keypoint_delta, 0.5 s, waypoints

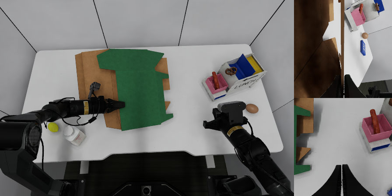R 251 666 256, -13 64 76, 99 5 12, 0. L -101 737 314, 90 38 23, 44 -84 -32, 3. Camera 880, 0 91 42, 100 0 0

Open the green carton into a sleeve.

R453466524473488500473490503 L491488497496498515499487519
